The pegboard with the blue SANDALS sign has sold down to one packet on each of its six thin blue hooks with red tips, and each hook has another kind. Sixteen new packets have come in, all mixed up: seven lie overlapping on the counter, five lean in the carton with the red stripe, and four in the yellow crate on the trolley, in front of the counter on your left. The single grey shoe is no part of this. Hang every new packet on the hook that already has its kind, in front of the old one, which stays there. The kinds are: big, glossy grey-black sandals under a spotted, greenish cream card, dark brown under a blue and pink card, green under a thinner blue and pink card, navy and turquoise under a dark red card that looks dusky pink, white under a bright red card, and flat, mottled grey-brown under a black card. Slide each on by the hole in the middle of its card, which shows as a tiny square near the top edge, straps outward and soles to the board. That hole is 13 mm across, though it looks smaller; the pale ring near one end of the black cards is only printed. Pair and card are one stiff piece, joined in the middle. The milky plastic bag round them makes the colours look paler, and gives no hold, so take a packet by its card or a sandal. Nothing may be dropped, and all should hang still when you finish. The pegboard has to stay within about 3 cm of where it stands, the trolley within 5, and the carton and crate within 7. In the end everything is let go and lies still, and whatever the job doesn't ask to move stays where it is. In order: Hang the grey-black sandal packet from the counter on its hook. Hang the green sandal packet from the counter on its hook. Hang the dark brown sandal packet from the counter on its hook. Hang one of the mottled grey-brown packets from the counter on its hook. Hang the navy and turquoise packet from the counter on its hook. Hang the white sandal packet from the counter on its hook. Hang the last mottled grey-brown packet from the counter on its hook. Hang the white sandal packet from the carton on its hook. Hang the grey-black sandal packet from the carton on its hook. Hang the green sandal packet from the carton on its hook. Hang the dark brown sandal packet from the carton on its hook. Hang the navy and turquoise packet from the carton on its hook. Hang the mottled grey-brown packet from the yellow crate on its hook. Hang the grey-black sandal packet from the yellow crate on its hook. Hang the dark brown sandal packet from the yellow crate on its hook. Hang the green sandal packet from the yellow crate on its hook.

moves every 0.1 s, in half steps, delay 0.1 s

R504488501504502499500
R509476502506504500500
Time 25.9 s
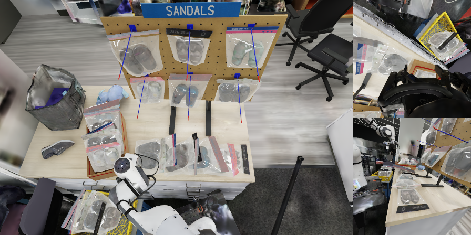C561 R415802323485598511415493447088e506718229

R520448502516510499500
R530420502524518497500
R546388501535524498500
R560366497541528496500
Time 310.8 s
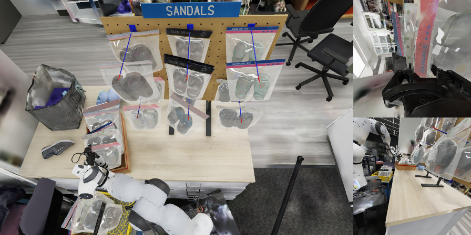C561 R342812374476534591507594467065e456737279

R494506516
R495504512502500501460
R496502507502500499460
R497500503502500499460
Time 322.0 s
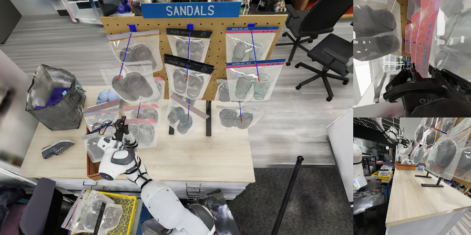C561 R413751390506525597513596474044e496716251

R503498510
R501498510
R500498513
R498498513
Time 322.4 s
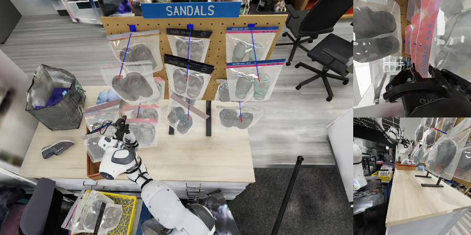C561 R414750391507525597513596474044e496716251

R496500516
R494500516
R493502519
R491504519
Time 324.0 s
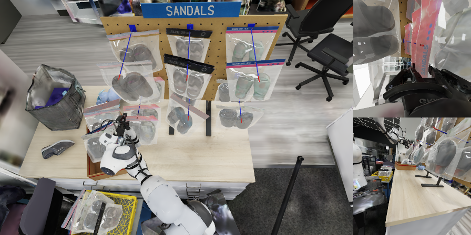C561 R414752396506526596513596474044e494717254

R502494491
R503496491
R503496491
R503498491
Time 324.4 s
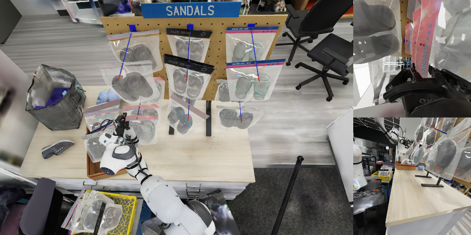C561 R414751396506525597513596474044e494717254

R503498491
R506502492
R507504494
R507504496
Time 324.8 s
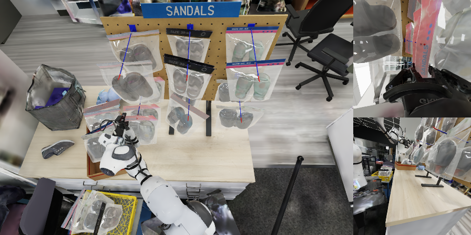C561 R413750395506525597513596474044e494717254

R506504498
R504502499
hold
hold
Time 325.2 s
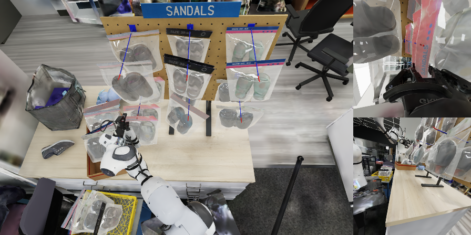C561 R414751395506525597513596474044e495717253

hold
R501500504
R502502506
R502504512
R499506519
R498508530
R498510540
R500510554
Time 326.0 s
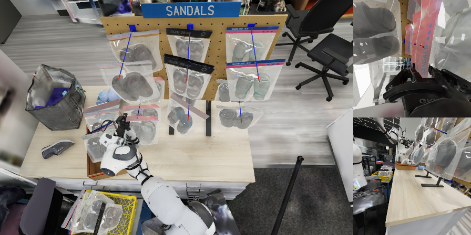C561 R415751396507525597514596474044e495717254

R499508565
R500504575
R501502579
R499500582
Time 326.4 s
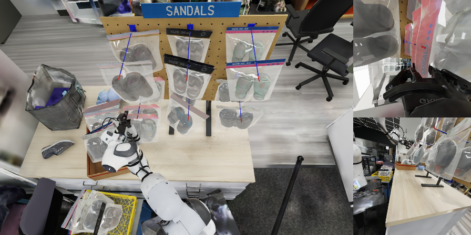C561 R415752401507525597514596474044e493717257

R499498582
R499498567
R498498563
R497498559
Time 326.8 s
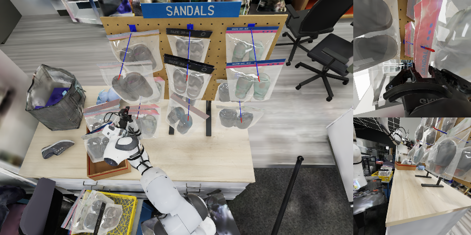C561 R416753408507525596512596474044e490718262

R496498557
R496498549
R497498547
R497500545
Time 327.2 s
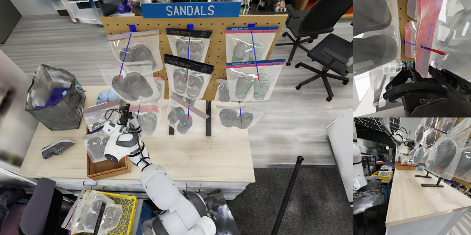C561 R416752412508525596511596474044e489719265

R497500545
R496502543
R496502543
R496504541
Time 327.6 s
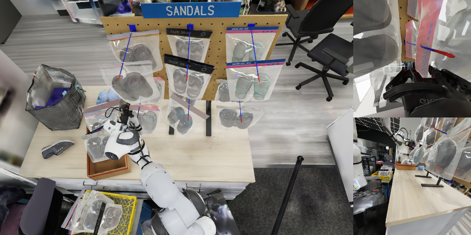C561 R416752415508525597511596474044e488720266

R496504537501496496522
R495506533501496496522
R496506528499496496522
R493506525499496496516
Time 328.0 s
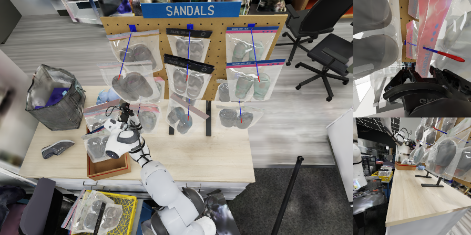C561 R417752417508524597511596475055e488720267

R487508520499496496507
R487510519
R487512519
R489508514
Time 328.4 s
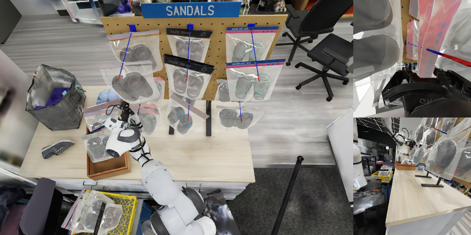C561 R417752418508524597513596475067e487720268

R492504507
R494500500
R496498495
R500498494
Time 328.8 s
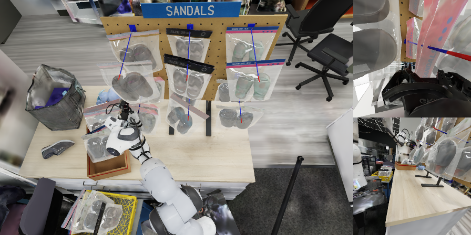C561 R416753420507525597514596475067e486721270

R503498495
R505498496
R505498496
R505500496
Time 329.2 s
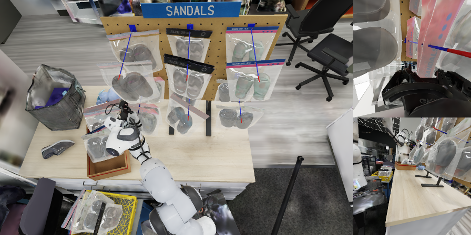C561 R415753420506524597514596475067e486721270

R505500496
R505498496
R505500494
R503500495
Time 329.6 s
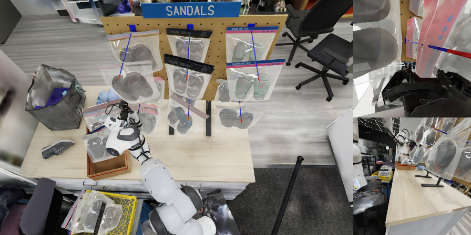C561 R415753420507524597514596475067e486721270

R503500495
R503502497
R503504497
R503504497
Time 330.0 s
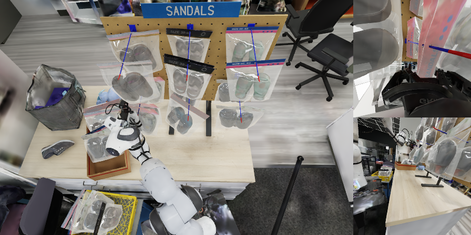C561 R416752420506524597514596475067e486721270

R503504497
hold
hold
hold
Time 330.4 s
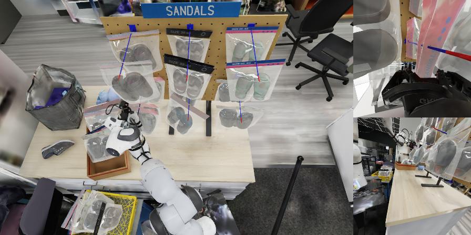C561 R416753420507525597514596475067e486721270

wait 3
R498500492
R498500486
R495500464
R495500443
R494498418
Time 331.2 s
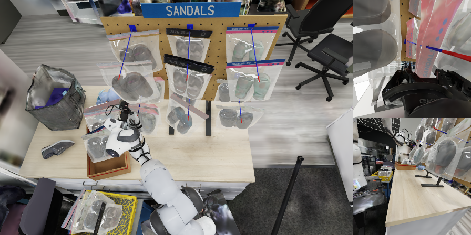C561 R416753418507525597514596475067e487720268

R493498402
R497498405
R496504403500500500500
R496508403499498496500
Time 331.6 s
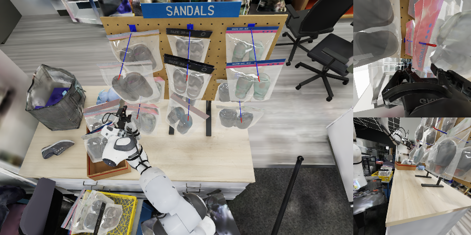C561 R414752404507524597515596475067e491718260

R496510424
R489518436496494487500
R483524449494492479500
R472534469494488466500
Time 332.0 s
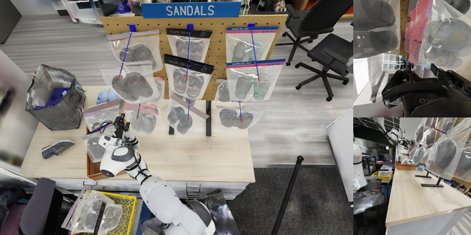C561 R412754394506524597520595475067e494717254

R462540484492484459500
R457544496492482452500
R451546504493480450500
R447546510493480450500
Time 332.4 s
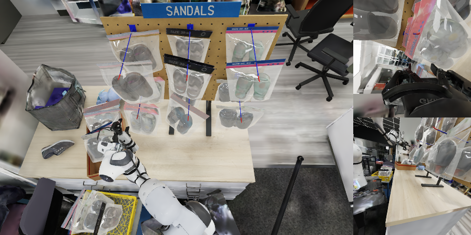C561 R409759390504526596540588474067e493717254

R443546513495478449500
R442542515495478449500
R441538518497478449500
R439534520497476449500
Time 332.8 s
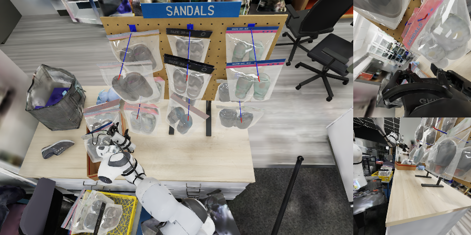C561 R404767389502529596563574476067e491717256

R440532522499476448500
R442532522500476450500
R442534524500476450500
R444534523500476450500
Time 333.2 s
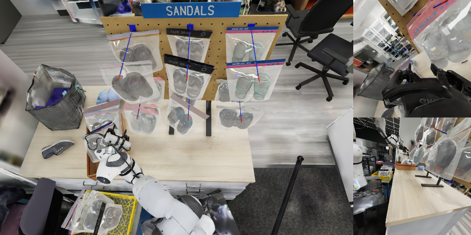C561 R398773389500531595582555482067e487718260

R444534523500476450500
R446534522500476450500
R448534522500476450500
R450534521502478449500
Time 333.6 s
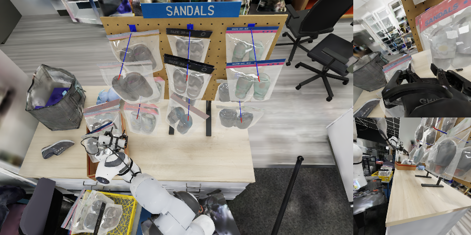C561 R394779390498532595594532491067e484720263

R452532521502478449500
R454532520502478449500
R456530521502478449500
R458528521502478449500
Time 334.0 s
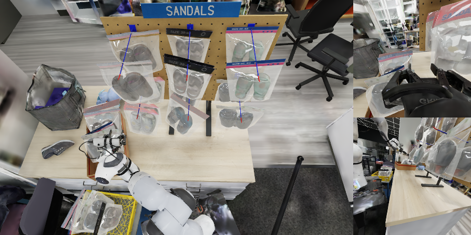C561 R390784390497533594600507501067e481721266

R460528520503478449500
R462526520503478449500
R463526517503478449500
R465526517503478449500
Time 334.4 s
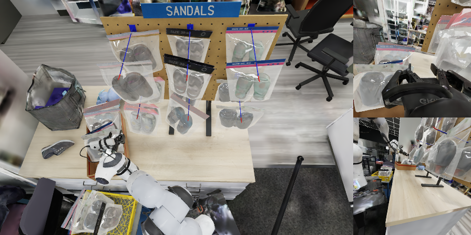C561 R387789391496533594598481511067e479722268

R465524517503478449500
R467522516502480449500
R467522514502480449500
R469520514502480449500
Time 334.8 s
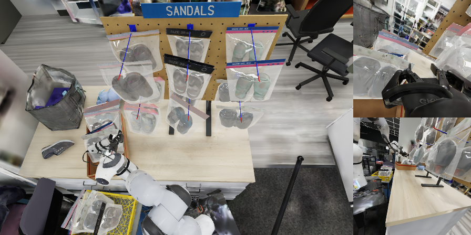C561 R386793391495534594588457520067e477723270

R468520512502480449500
R470520511502480449500
R470520511502480449500
R470520511502480449500
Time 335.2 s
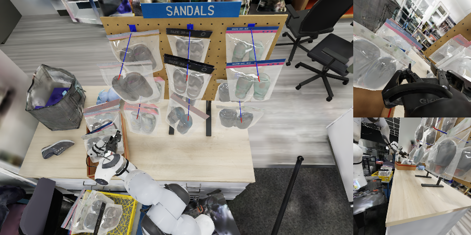C561 R384795391495535594572436528067e476724271

R470522511502480449500
R470522511502480449500
R469522509502480449500
R469522509502480449500
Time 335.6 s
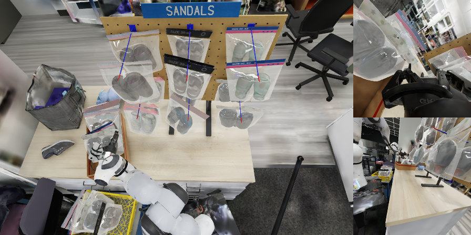C561 R382799390495536593548419534067e474725272

R469522509499480448500
R474518510499484463500
R474516510500486466500
R476518509500486466500
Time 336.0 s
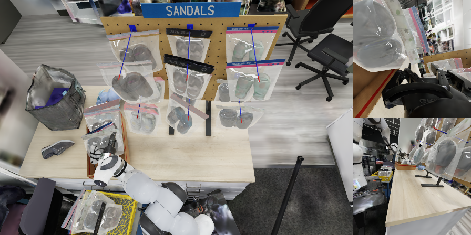C561 R381801389495537593526411537067e473726273

R476516509499488469500
R476516509498488467500
R476516509498488467500
R476516509498490471500
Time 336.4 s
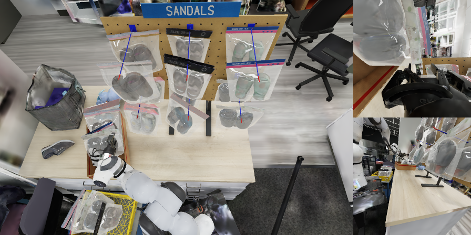C561 R380802389496537593511408537067e472726273

R478516509498492478500
R480512508498496486500
R480510510498498492500
R482508510
